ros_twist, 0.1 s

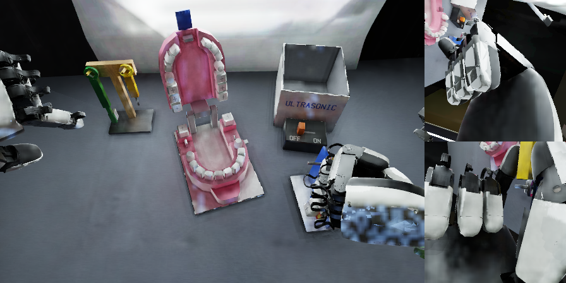R 383 -135 133, 63 5 -77, 9 -100 1, 13, tips 39 91 67, 40 53 73, 25 72 4, 39 72 -9, 54 69 -26. L 405 273 206, -1 -39 -92, 34 -87 37, 54, tips 28 -109 71, 31 -32 74, 17 -69 6, 32 -69 -7, 46 -70 -20. Camera 180 42 485, 59 3 -81, -1 -100 -5

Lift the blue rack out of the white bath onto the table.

right_twist: {linear: {x: 0.002, y: 0.001, z: -0.018}, angular: {x: 0.01, y: -0.02, z: 0.00}}
right_gripper: {position: 0.000}
right_thumb: {thumb_x: 0.000, thumb_y: 0.000, thumb_z: 0.000}
right_index: {index_x: 0.000, index_y: 0.000, index_z: 0.000}
right_middle: {middle_x: 0.000, middle_y: 0.000, middle_z: 0.000}
right_ring: {ring_x: 0.000, ring_y: 0.000, ring_z: 0.000}
right_little: {little_x: 0.000, little_y: 0.000, little_z: 0.000}
left_twist: {linear: {x: 0.000, y: 0.000, z: 0.000}, angular: {x: 0.00, y: 0.00, z: 0.00}}
left_gripper: {position: 0.059}
left_thumb: {thumb_x: 0.000, thumb_y: 0.000, thumb_z: 0.000}
left_index: {index_x: 0.000, index_y: 0.000, index_z: 0.000}
left_middle: {middle_x: 0.000, middle_y: 0.000, middle_z: 0.000}
left_ring: {ring_x: 0.000, ring_y: 0.000, ring_z: 0.000}
left_little: {little_x: 0.000, little_y: 0.000, little_z: 0.000}
